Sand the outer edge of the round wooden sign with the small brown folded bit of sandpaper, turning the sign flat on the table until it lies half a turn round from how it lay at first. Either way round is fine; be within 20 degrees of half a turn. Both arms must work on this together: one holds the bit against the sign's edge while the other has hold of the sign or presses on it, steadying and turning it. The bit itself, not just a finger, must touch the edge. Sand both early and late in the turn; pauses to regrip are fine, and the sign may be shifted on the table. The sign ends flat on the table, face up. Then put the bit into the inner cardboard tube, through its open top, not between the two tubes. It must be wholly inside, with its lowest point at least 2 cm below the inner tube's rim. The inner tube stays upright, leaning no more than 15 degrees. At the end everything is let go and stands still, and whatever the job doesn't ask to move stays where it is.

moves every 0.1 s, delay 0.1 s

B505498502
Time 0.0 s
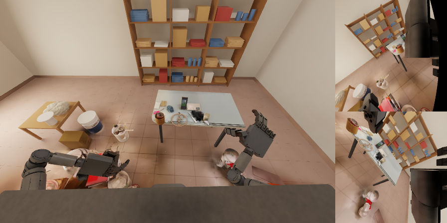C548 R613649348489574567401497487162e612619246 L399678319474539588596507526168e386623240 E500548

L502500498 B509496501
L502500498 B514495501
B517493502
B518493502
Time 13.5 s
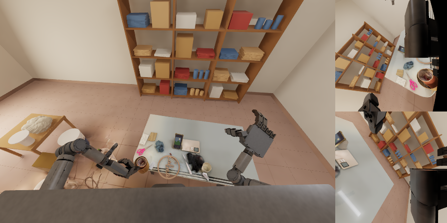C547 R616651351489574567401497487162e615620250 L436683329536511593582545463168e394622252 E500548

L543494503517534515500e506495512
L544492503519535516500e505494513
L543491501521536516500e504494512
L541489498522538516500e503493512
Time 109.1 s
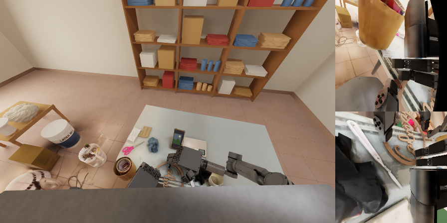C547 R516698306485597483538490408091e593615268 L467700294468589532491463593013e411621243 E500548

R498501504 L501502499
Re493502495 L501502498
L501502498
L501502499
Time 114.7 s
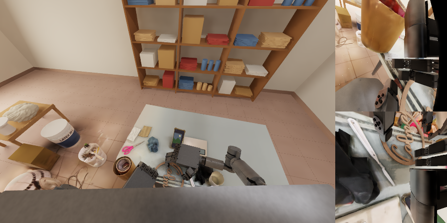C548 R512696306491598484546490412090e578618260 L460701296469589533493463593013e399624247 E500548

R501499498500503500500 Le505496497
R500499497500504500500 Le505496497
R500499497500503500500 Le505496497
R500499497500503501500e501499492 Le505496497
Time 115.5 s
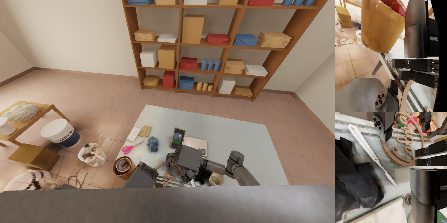C548 R512696304489598485540490409090e576620253 L460701296469589533492463593013e399624247 E500548

Le504496497
R498495504500495499500
R498490509500489499500
R499492509500491500500
R499497505500495500500
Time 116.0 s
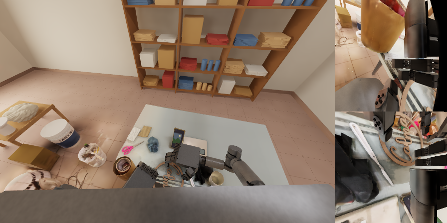C548 R511693307491598484549490413090e577619259 L460701296468589533492463593013e399624247 E500548

R499498503500497500500
R498498501500497500500
R499498502500497500500
R499498502500497500500
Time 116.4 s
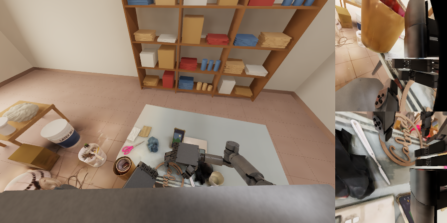C548 R511693307492598482553489416090e580617265 L460701296469589533492463593013e399624247 E500548

R499498502
R500498502500498500500
R499499502500497500500e507493515
R499499502500497500500
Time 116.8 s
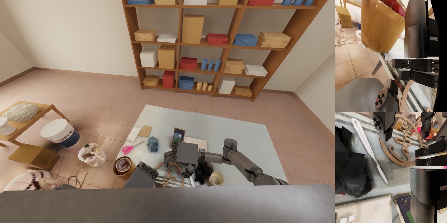C548 R510692308493598482556490418090e582615270 L460701296469589533492463593013e399624247 E500548

R499499502500497500500
R499499502500497500500
R500499503500497500500
R500501502500497500500 Le495504503
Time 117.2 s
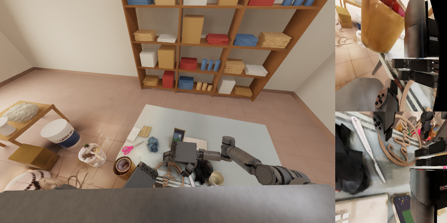C548 R510692309494598482559489420090e584612276 L460700296469589533492464593013e399624247 E500548

R500501502
hold
hold
hold
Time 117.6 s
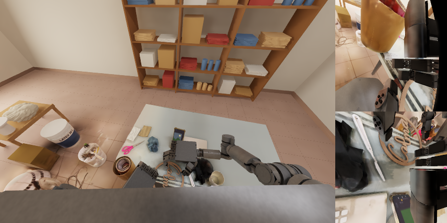C548 R510691309494598482560490421090e584612277 L460700296469589533492463593013e398624247 E500548

hold
hold
hold
hold
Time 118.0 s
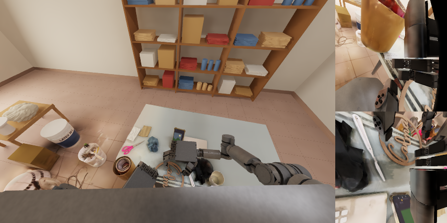C548 R510691309494598482561490421090e584612278 L460699296469589533492463593013e398624247 E500548

R500501501e500499502
R502503502500501499500e501497505
R505505503500502499500e504494510
R506504503500503499500e506491513
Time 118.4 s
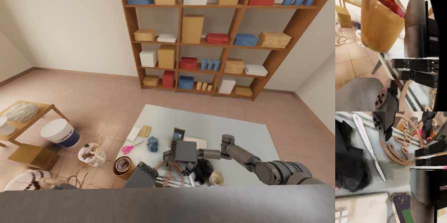C548 R511692310494598482559489420090e585610280 L460699296469589533492463593013e398624247 E500548

R507502502499504499500e508487516
R504498501499504500500e509486517
R502495498499504500500e509485516
R500493496500503501500e509484516
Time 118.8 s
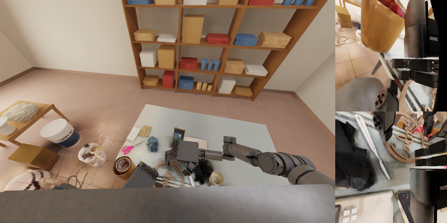C548 R513692310494598483555489417091e588604286 L460699296469589533492463593013e398624247 E500548

R498490495e507486513
R498489495500502500500e507486512
R497490496e506488510
R498494497e503495504
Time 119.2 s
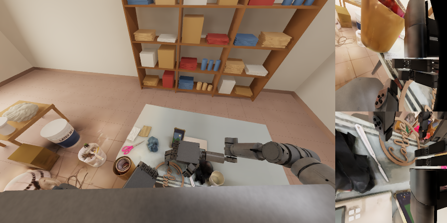C548 R511687307493598483553489416091e591599291 L460699296469589533492463593013e398624247 E500548

Re501499501
hold
R501501501
R501501501
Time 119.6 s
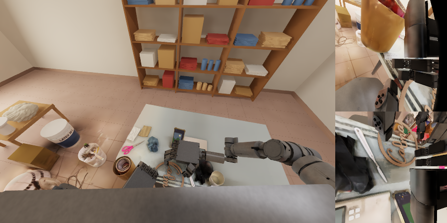C548 R511686307493598483553489416091e592597292 L460699296469589533492463593013e398624247 E500548

R502502501
hold
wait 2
R501504498500503501500
R502506496500506501500
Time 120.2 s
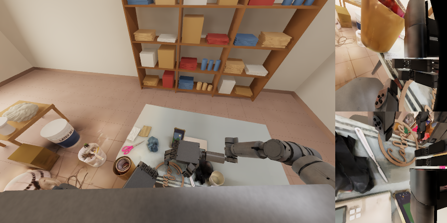C548 R512687308492598484551490415091e593598292 L460699296469589533492463593013e398624247 E500548

R502507495499507501500
R502506495499506501500
R502505497499504500500
R501504497499503500500
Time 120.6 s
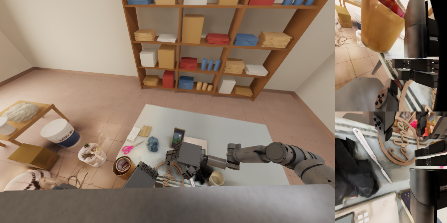C548 R512689306490598484544490411091e595601290 L460699296469589533492463593013e398624247 E500548

R501505497500503500500e509508494
R502505497500503500500e509508493
R502504498500504500500
R501504498500503500500
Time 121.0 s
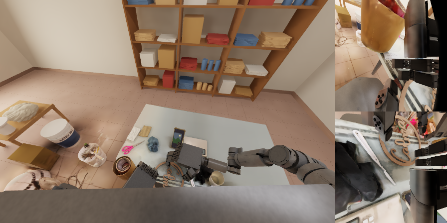C548 R513691305489598485540490409091e598603288 L460699296469589533492463593013e398624247 E500548

R501504497499502500500
R501504498500502500500
R501503499500502500500
R501503499
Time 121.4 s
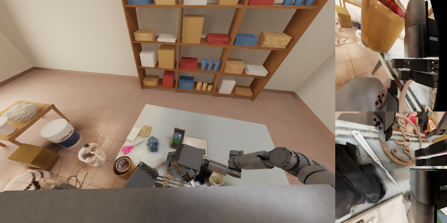C548 R513692304489598485537490408091e598604287 L460699296469589533492463593013e398624247 E500548

R500502500
R500502499500501500500
R500503499
R500503499
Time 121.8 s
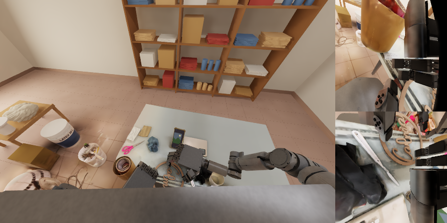C548 R513693304489598485536490407091e598605286 L460699296469589533492463593013e398624247 E500548

R500503499
R500503500
R500503500500501500500e503505495
R500503499e503505495
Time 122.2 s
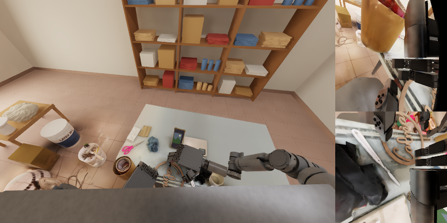C548 R513693304488598485535490407091e598606285 L460699296469589533492463593013e398624247 E500548

R500503500
R501503500
R501502500
hold
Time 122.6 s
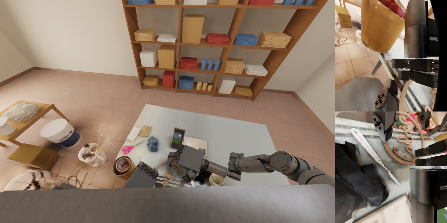C548 R514695304489598485534490407091e598607284 L460699296469589533492463593013e398624247 E500548

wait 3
R499504499 L500501500
R499506498 L499502500
R500506498501499500500 L499501501
R500505499 L500502501
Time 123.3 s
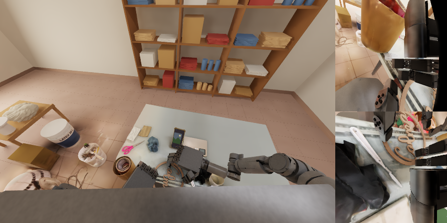C548 R513696304489598485535490407091e597608283 L460700296469589533493463593013e398624247 E500548

R500505500 L500503501500500499500
R500503500 L499502500
R499503499 L500501500
R500504500 L499502501
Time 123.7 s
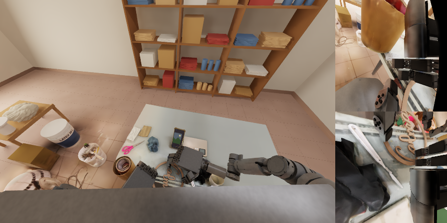C548 R513697304488598486535491407090e596609281 L459701296469589532492464593013e398624247 E500548

R501503501 L500502500
R502501502 L502501500
R502501502 L502501500
R501501502 L502501499
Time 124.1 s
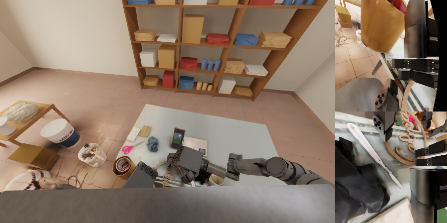C548 R513698304488598485535490407090e596610281 L460701296469589533492464593013e399624247 E500548

R502501502
R502501502 L502501500
R502501502500501499500
R502500502 L501500499
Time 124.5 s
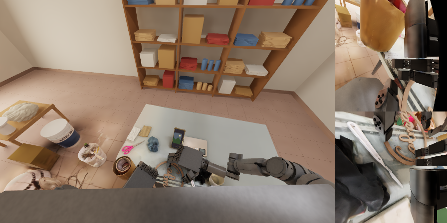C548 R513698304488598485535490407090e596610281 L460701296469589533492463593013e400624246 E500548

R502500502 L501501499
R501501503 L502501500
R501501502 L502501500
R502501502 L501501500
